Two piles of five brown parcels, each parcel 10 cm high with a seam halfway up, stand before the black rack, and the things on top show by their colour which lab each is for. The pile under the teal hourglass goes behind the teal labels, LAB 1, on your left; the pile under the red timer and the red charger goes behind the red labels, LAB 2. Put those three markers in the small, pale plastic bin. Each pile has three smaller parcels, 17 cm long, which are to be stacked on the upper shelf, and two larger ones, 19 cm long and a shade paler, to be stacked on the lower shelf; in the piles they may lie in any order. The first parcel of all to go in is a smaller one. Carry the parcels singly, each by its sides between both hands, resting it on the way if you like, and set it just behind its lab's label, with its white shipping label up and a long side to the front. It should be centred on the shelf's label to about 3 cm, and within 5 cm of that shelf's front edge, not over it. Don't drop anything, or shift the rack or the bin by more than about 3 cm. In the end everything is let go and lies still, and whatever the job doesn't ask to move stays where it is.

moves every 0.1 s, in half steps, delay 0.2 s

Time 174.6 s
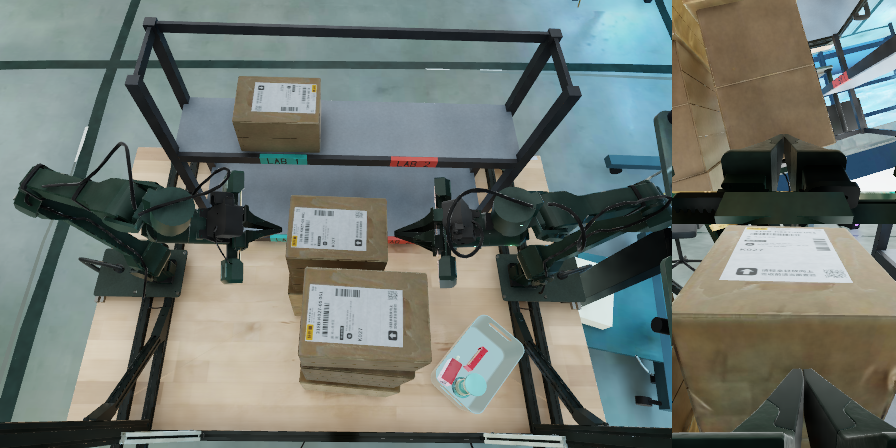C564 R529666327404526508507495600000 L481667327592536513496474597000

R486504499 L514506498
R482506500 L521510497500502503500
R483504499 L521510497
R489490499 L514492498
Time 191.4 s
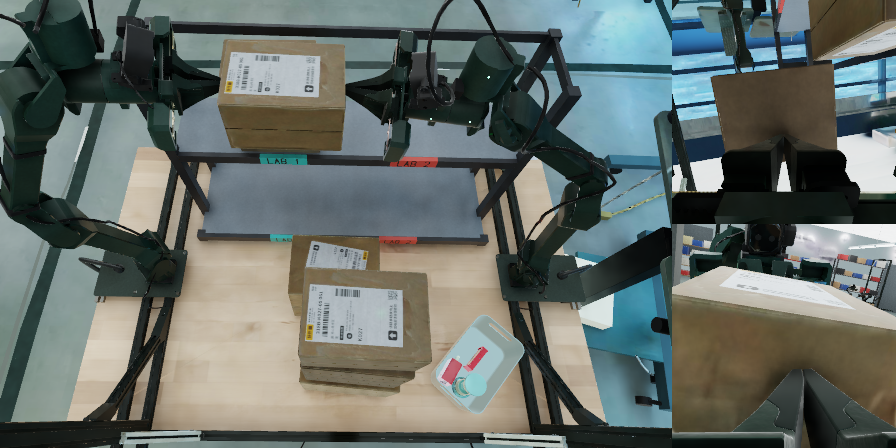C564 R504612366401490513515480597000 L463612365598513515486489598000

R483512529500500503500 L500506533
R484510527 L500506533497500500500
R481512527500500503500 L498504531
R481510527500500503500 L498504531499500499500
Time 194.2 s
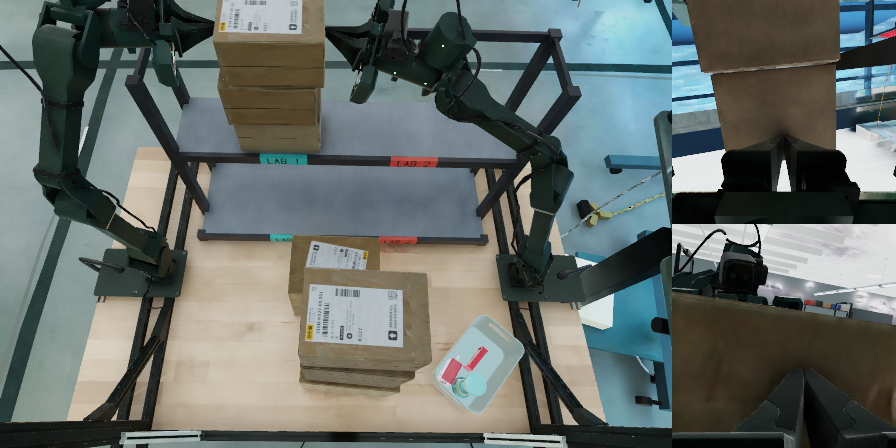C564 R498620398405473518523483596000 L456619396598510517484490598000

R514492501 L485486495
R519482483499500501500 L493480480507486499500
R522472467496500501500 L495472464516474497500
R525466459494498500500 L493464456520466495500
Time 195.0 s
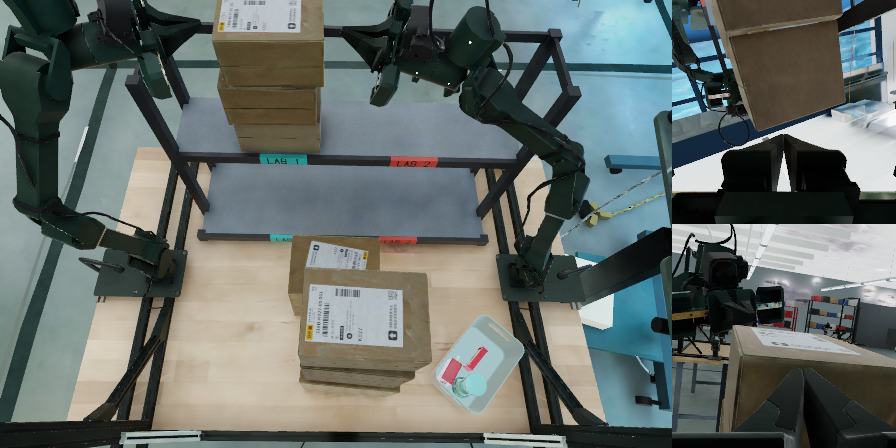C564 R506611388405474518522486597000 L452608385591503541461476589000

R525466462496498498500 L488464460517466501500
R523468466 L488470465515470502500
R522472467497498500500 L489476470514472504500
R511484479 L495488483507484502500
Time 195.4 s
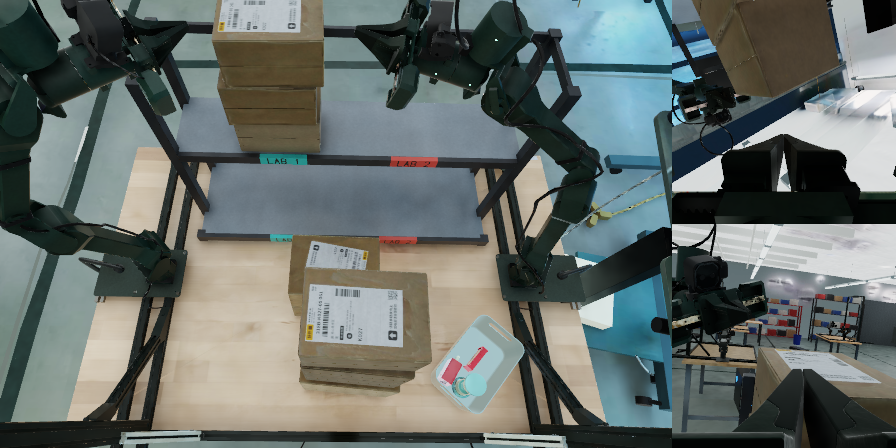C564 R510604380404476517520488597000 L450601377580497561442465574000

R503494492 L497496497503494500500
hold
hold
hold
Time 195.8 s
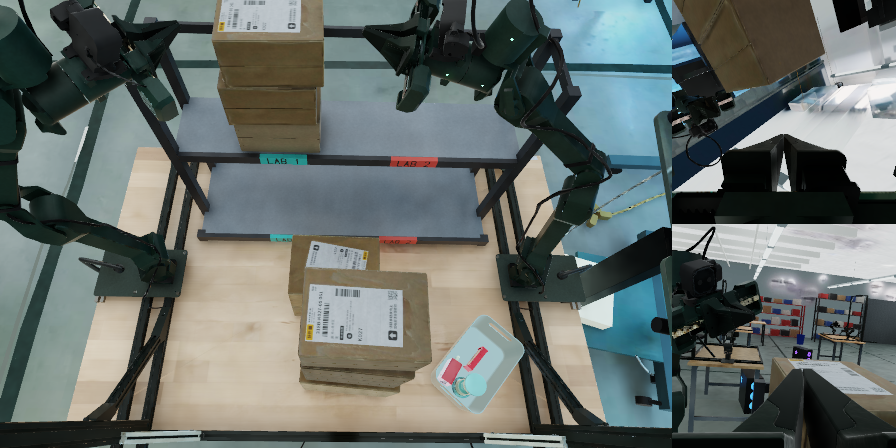C564 R512602377404476516519489597000 L449600375576496565438462569000

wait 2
R500502500
R495510494497500500500
R489522488495498497500
R487532482493498495500
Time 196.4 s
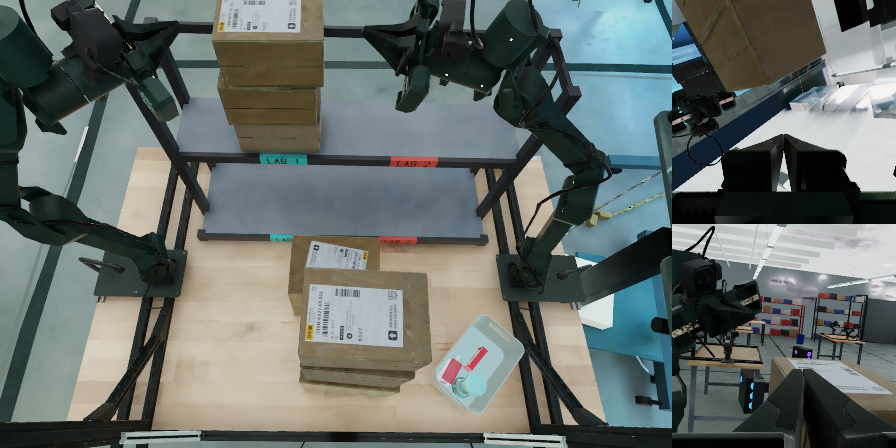C564 R512602377404476516520489597000 L449600375576496565438462569000

R484544476493498493500
R481556469492498491500
R481566463488496489500
R481578458488496489500
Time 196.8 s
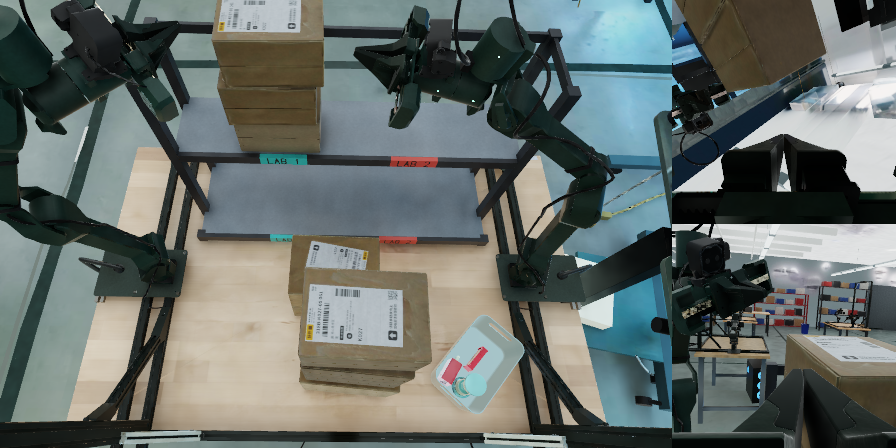C564 R508612372403482516518493598000 L449600375576496565438462569000

R486586454488496487500
R490596447490498485500
R496606442490496485500
R502616439490496482500
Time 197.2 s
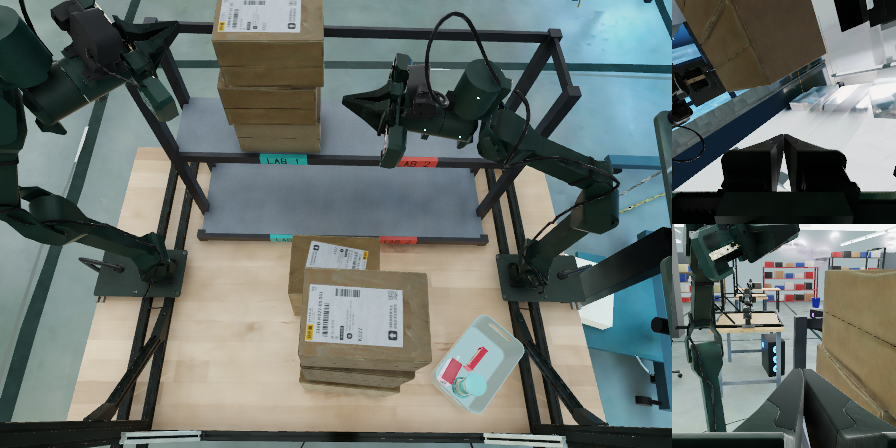C564 R505629362401492515515500599000 L449600375576496565438462569000

R511618437490496482500
R521624439493498483500
R526628439494498481500
R533630441494498481500
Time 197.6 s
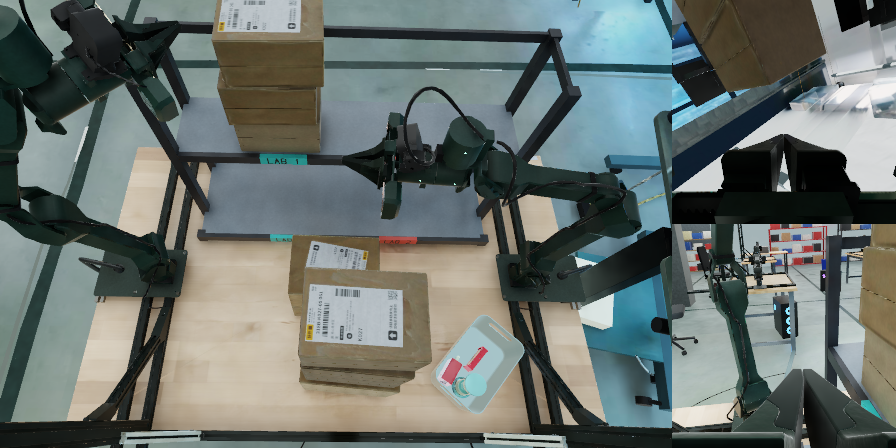C564 R507653349401505512512505599000 L449600375576496565438462569000

R541628444495498483500
R547626447498496483500
R552618453499496484500
R555612459499498484500
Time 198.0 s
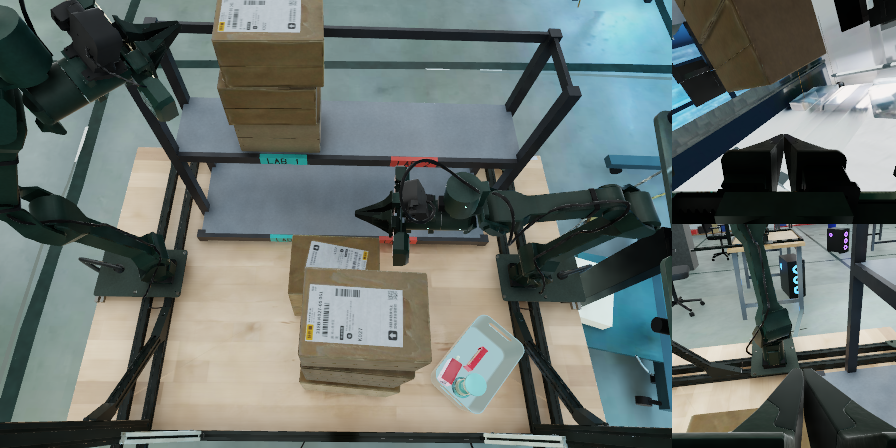C564 R516679337402518510511505599000 L449600375576496565438462569000

R556604469501500486500
R554594473501498489500
R549584477501498489500
R543570485500498492500
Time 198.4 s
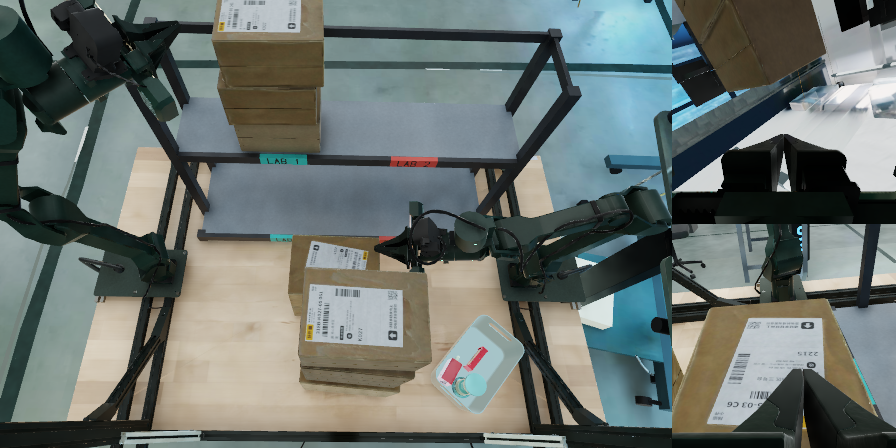C564 R526697330404527509510504599000 L449600375576496565438462569000

R536554489502500493500
R526538493
R516522497500500497500
R508508500
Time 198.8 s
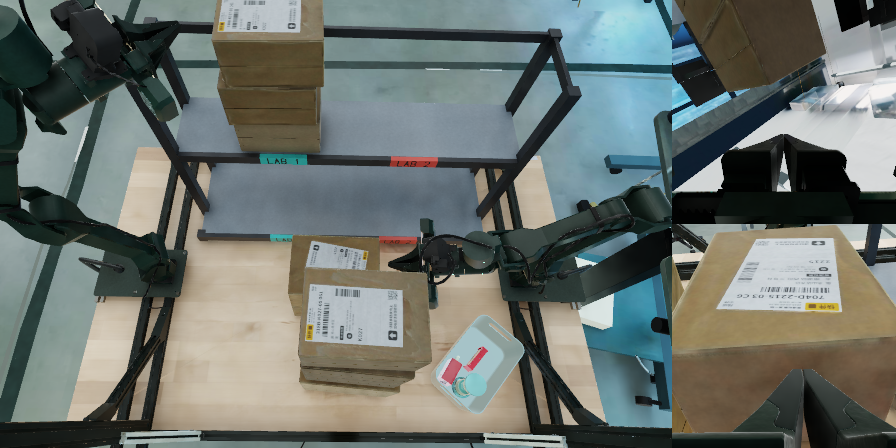C564 R535711327406533508509502600000 L449600375576496565438462569000

hold
hold
hold
hold
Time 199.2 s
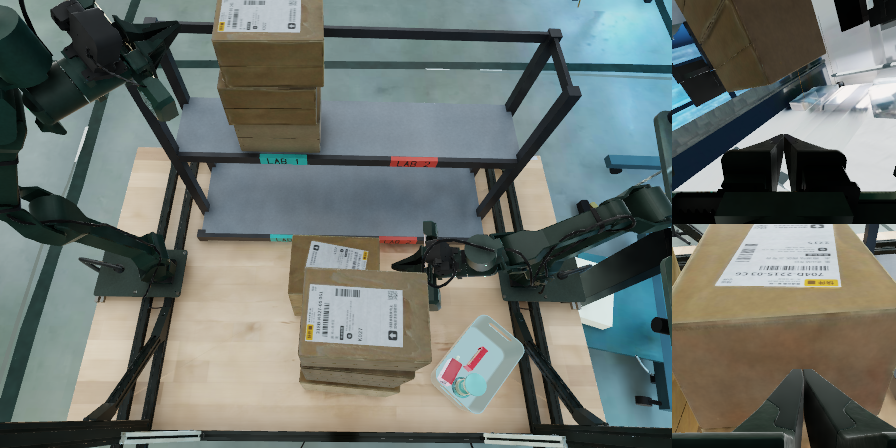C564 R536712327406533508510503600000 L449600375576496565438462569000

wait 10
L504502499
L514512498498502504500
L528524499495504507500
L543538497495506510500
L557554492496508514500
L567568488495508515500
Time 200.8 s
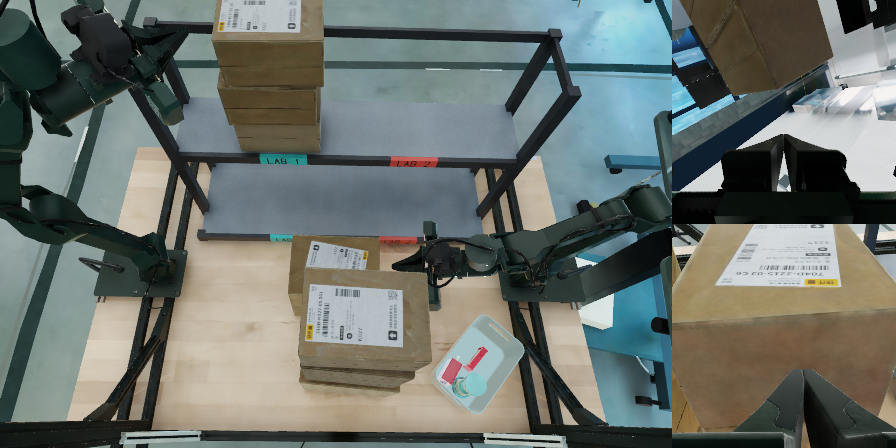C564 R536712327406533508510503600000 L454604374577500563442461571000

L568578480496510517500
L574592472496512520500
L576604459499514523500
L571616450500514524500
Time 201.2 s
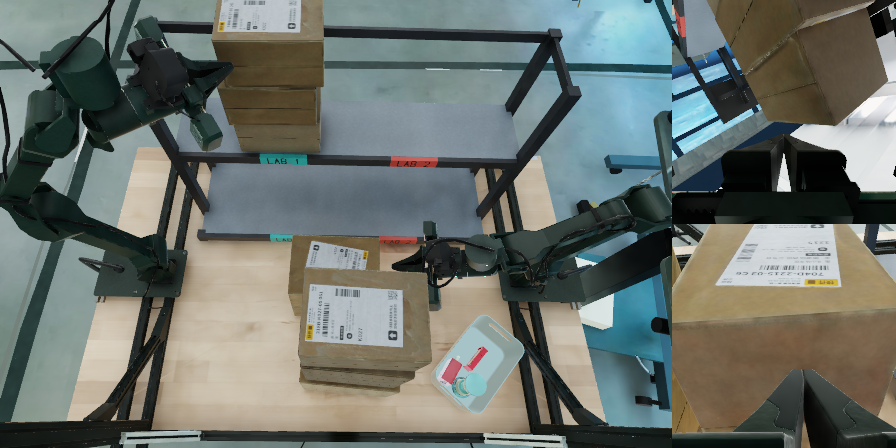C564 R536712327406533508510503600000 L468620370581512557452456576000

L564626440501514526500
L555634432504514526500
L544638426506514524500
L530644425509516525500
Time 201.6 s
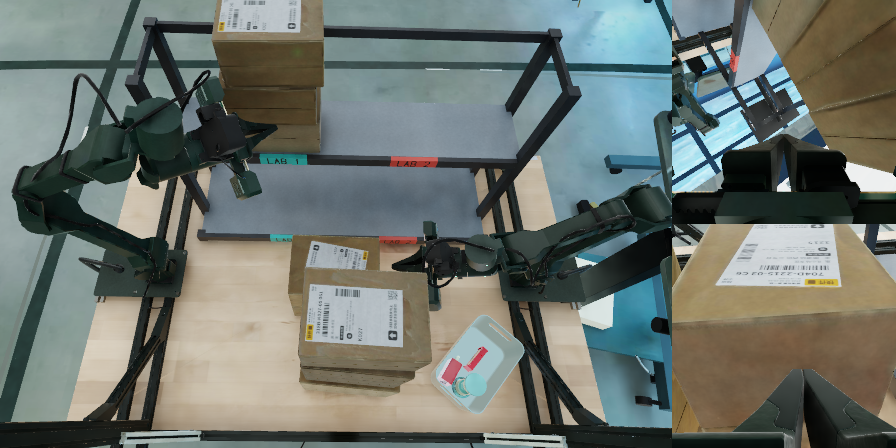C564 R536712327406533508510503600000 L481645358583526549469448580000

L516646424511516525500
L503642428513516523500
L490636431514516522500
L479630441514514519500
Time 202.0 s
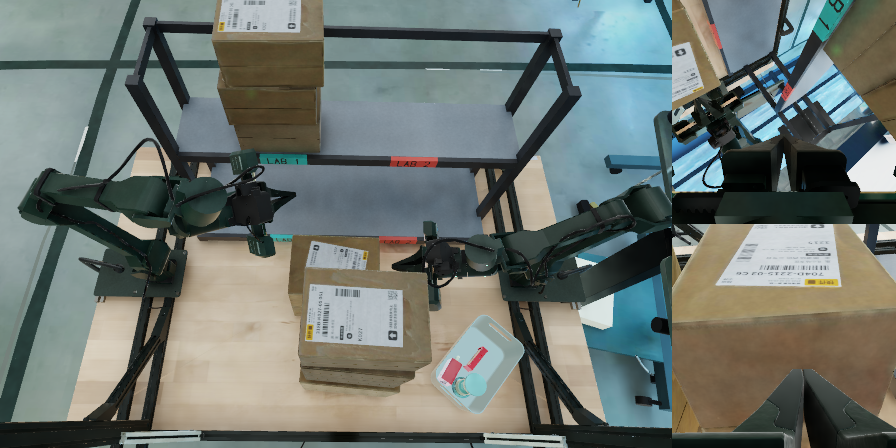C564 R536712327406533508510503600000 L485670345583535543485440579000

L472620450515514516500
L470606457515512514500
L467594465515512511500
L468578473514510509500
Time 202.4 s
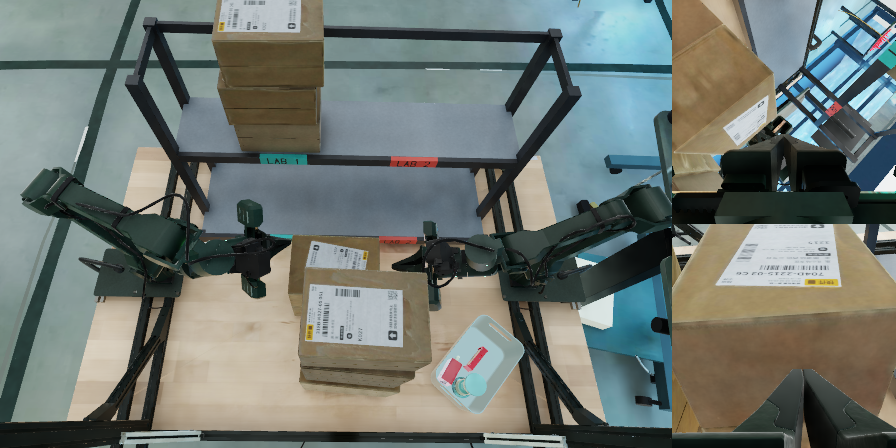C564 R536712327406533508510503600000 L480698332582542537503431572000

L471562483511508509500
L479544489508506506500
L488526495505504503500
L495510497
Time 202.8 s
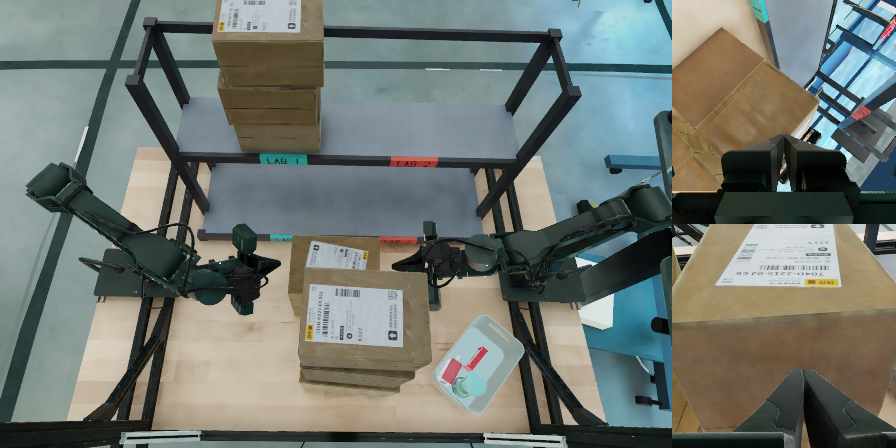C564 R536712327406533508510503600000 L474711328582544536512425566000

hold
hold
hold
hold
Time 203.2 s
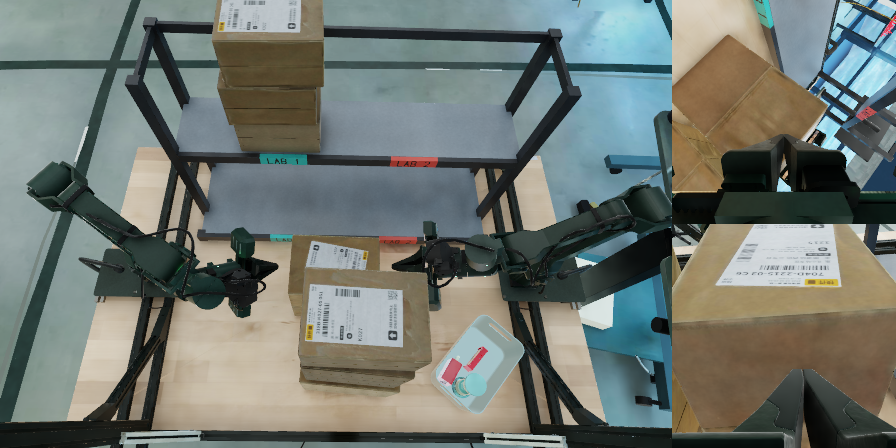C564 R536712327406533508510503600000 L474712328582544536512425565000

R490506498 L510508502
R480512499 L521512503500500497500
R475514499501500501500 L525514501
R476512497 L525516501500500497500
R479512497501500504500 L523514501
R487508498 L516508499
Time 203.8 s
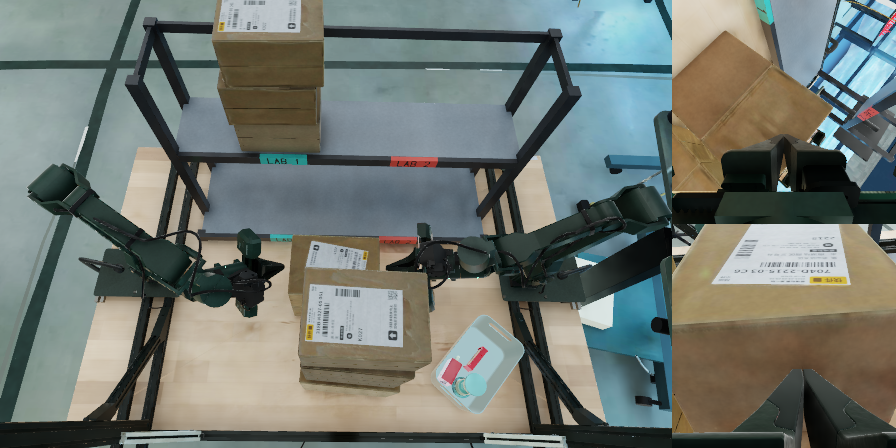C564 R532715327406532508510503600000 L478715328583542536510425565000

R493504501 L508504500
R490502501 L511502498499502499500
R483500502 L519500497
R489486499 L513488496
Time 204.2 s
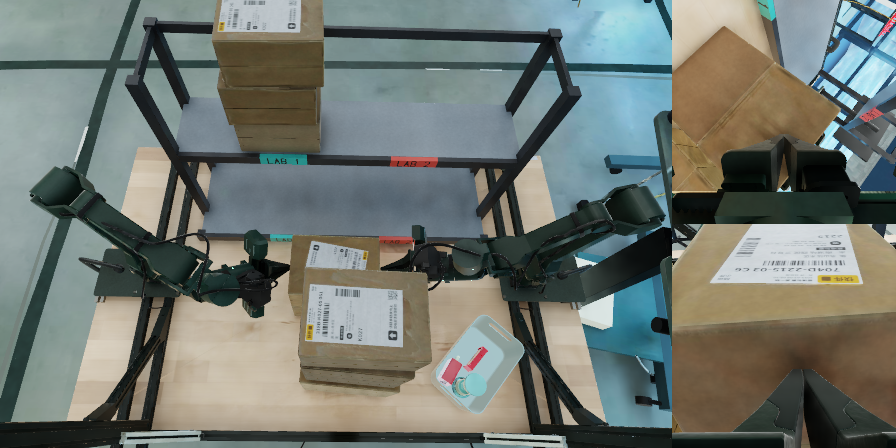C564 R530716327405531508510503600000 L480716329583542536510425565000

R494472500 L506474498
R480454526500504508500 L490454525496498493500
R466438555501506516500 L476442551496496487500
R462438566500506518500 L470442559497494484500
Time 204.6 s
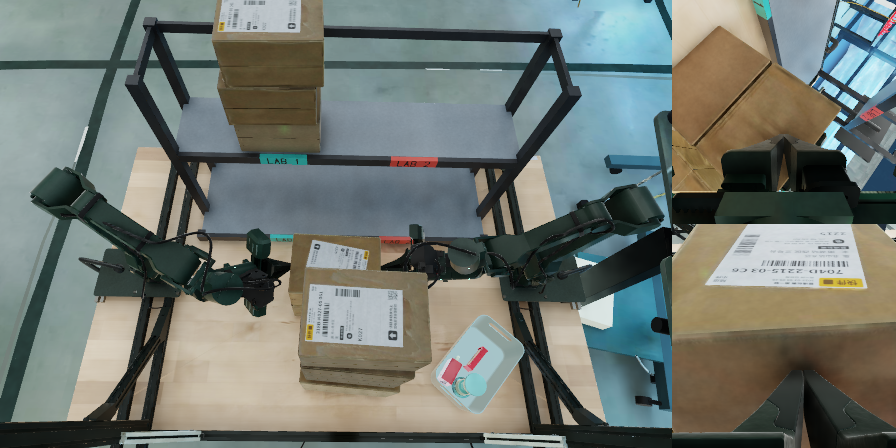C564 R528713328406532509510502599000 L480712331583542537509424564000

R464440559500504518500 L473448554498494486500
R477462531501502513500 L487468528498498491500
R490480509 L498484504
R495492497 L505494493
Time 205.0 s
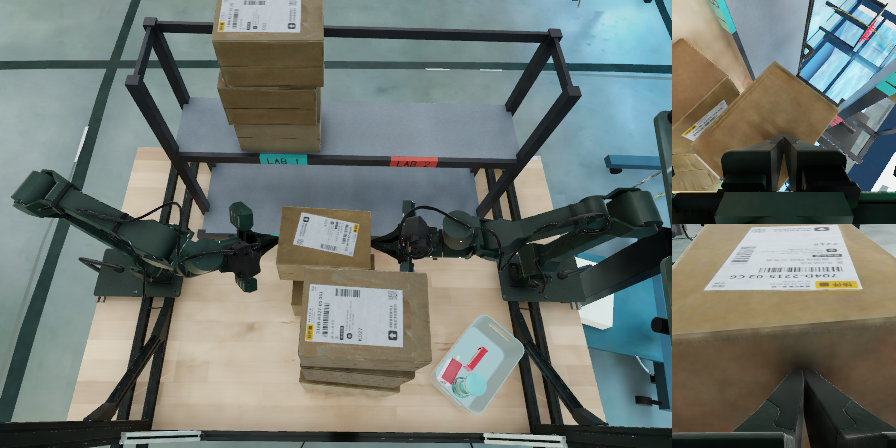C564 R522704340403523513515504599000 L474703343583535542499424564000

R494494500 L505494493
R494492500 L505494493
R496494498 L505494493
R496494498 L506494495
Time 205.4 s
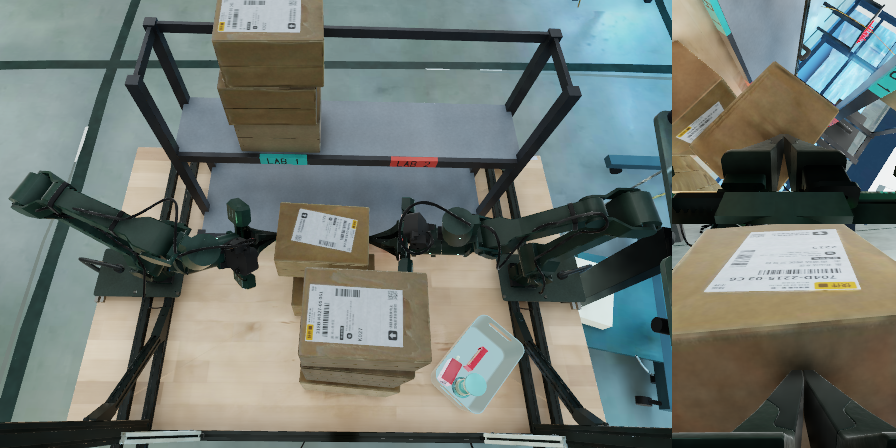C564 R522704340403522513514504599000 L474703342584536542500424565000

R496492498 L506496495
R496490498 L506494495
R491492508 L500498503500502497500
R486496518501502504500 L494502514499500496500
R484498525500502506500 L489502518
R484498525501502507500 L489502518497498497500
R484502525500502506500 L490504519
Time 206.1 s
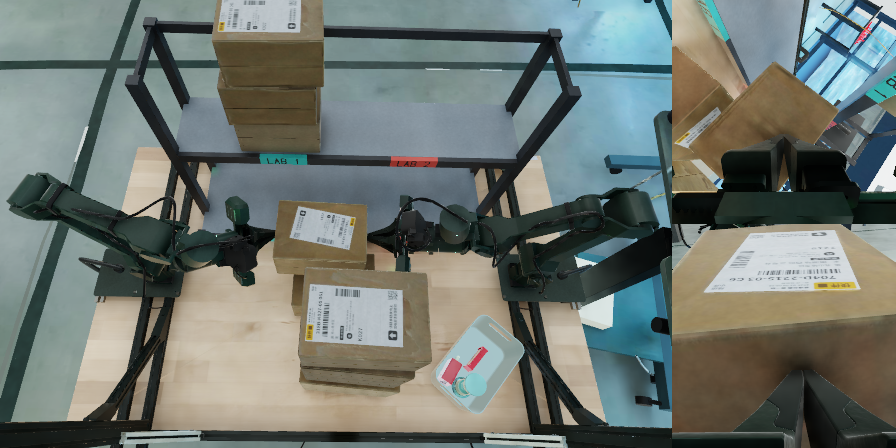C564 R521705342403522514515503599000 L473704345583535543499424564000

R484502525501502504500 L489504521500498497500
R486502523501502504500 L488504519
R486500520501502507500 L489502518499498496500
R486502523 L490504519
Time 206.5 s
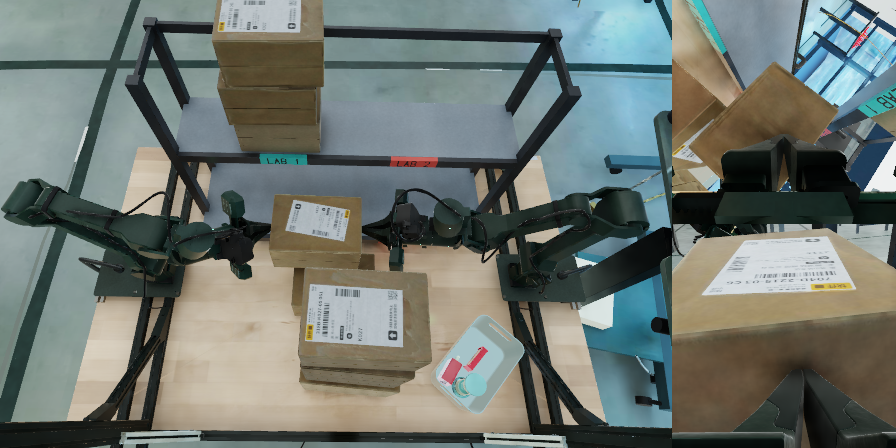C564 R518706348403519516517504598000 L470706350583534544497424565000

R484504525501502504500 L489506523499498499500
R484506525 L489506523499498499500
R483502523501502504500 L490504522500496500500
R483504523500502506500 L490506522
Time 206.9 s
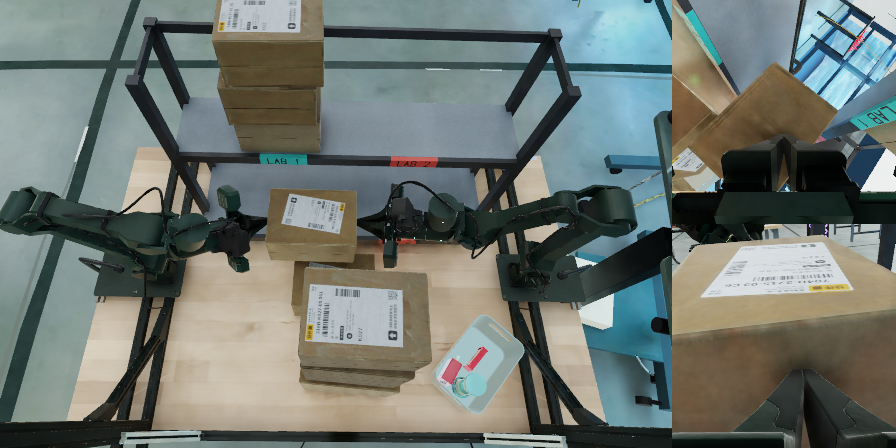C564 R516708353403516517518505598000 L468707354582534546495424565000

R483504523500502506500 L489506523500498500500
R483504523501502504500 L489506521499498499500
R485500522501502504500 L490506519
R486506520 L491508516500498497500
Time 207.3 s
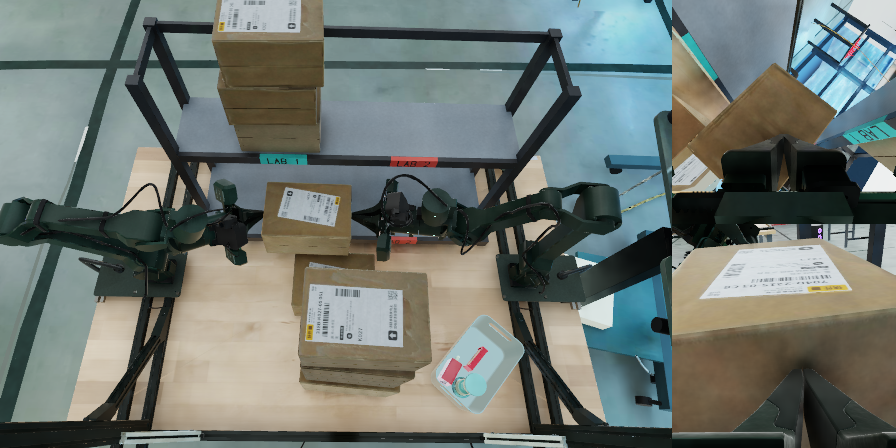C564 R513710358403514520520505598000 L464709360580534549493424565000

R483510517501502504500 L491512514500498500500
R483516517 L491514514
R483512517500502503500 L491514516500498500500
R485514519 L489516515
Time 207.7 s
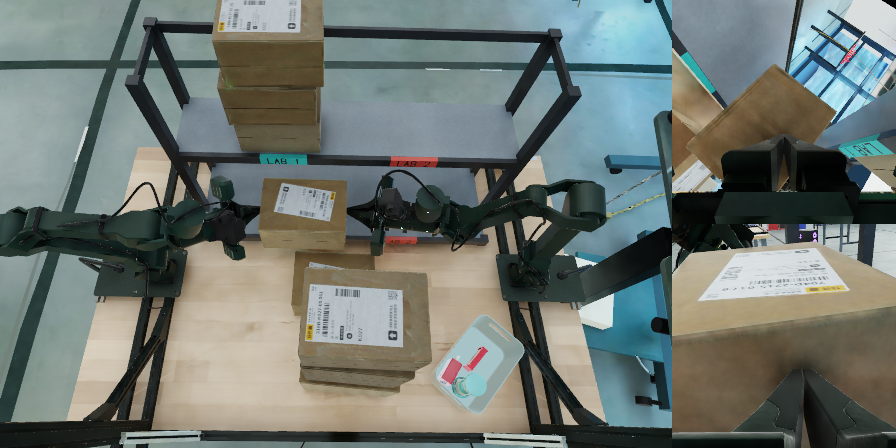C564 R510713362403512521522505597000 L462712364579535551491424565000

R483514517501502504500 L489516515501498501500
R485516516 L491514514501498501500
R485514516 L492512512
R484512515 L491514514499498501500
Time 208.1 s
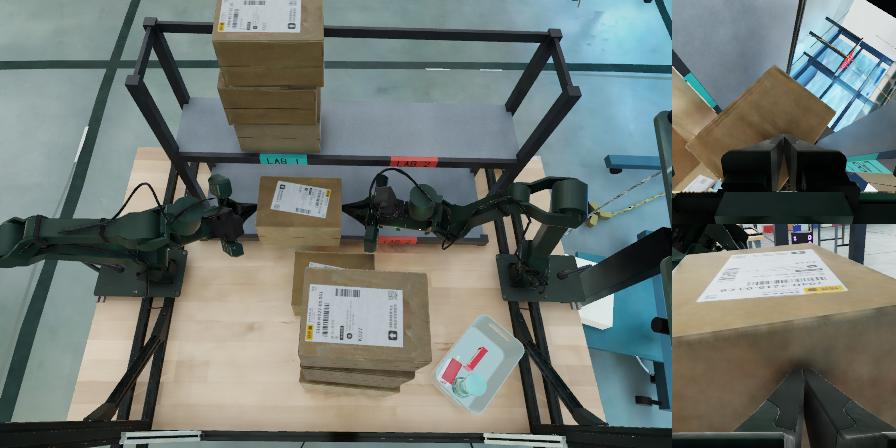C564 R508717366403511523524505597000 L459716367577535553491424564000

R485516516500500503500 L491518514500500503500
R484516515 L491516514501500504500
R485516513 L491518514500500506500
R484514515 L491516514500500506500
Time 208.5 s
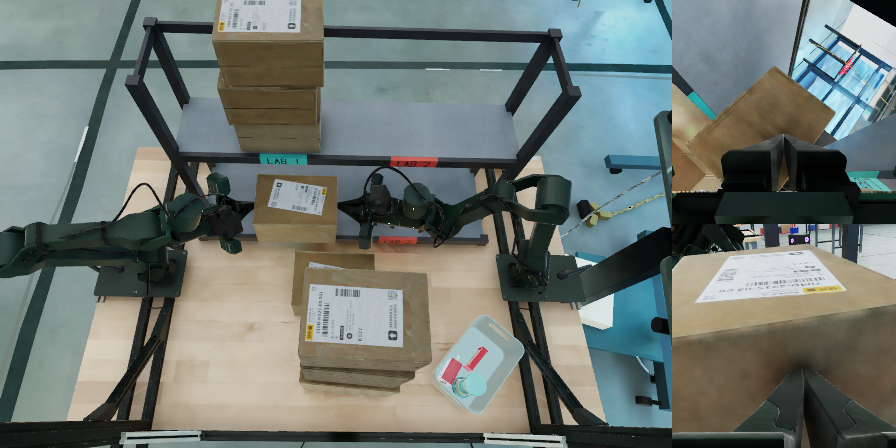C564 R505721370403511523524506597000 L457720370575538554492423564000

R485516516501502501500 L491516514
R484518515 L491518514501502504500
R485514513 L492516512
R485512516 L492514515500502506500
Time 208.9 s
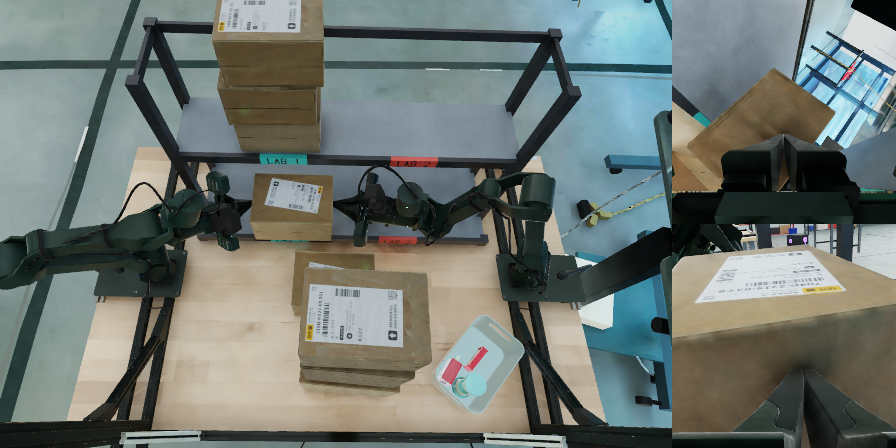C564 R503725373404510524525506597000 L454724374573540555494423564000

R483512517 L492514518500502508500
R483512517 L490510519501502507500
R483512517 L490510519502502509500
R483510517 L492512518502502509500
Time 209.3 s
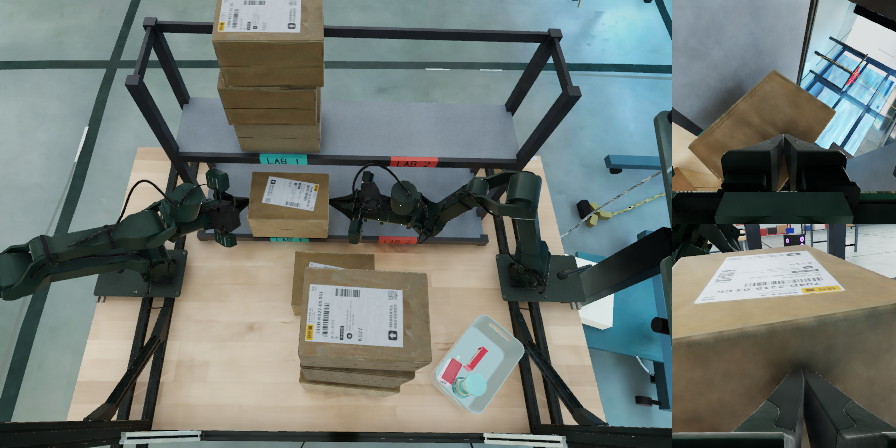C564 R500728377404510525525506597000 L452727378571544555499423564000

R485512519 L492510521500502508500
R488504511 L495506512
R493508504 L501506504
R497514500 L504514499
